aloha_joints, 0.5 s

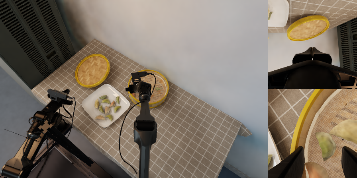R joints 33 139 -116 22 44 -26, 453 80 75, 25 49 -84, 77 -63 -14, 40. L joints 21 -1 2 -4 24 6, 163 352 160, 88 31 -35, -30 95 8, 0. Camera -40 -284 1061, 42 31 -85, 59 -81 0
[0.370, -0.011, 0.029, -0.070, 0.413, 0.103, 0.00, 0.571, 2.431, -2.016, 0.380, 0.762, -0.458, 0.40]

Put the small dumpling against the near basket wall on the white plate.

[0.370, -0.011, 0.029, -0.070, 0.413, 0.103, 0.00, 0.572, 2.491, -2.053, 0.381, 0.750, -0.473, 0.40]
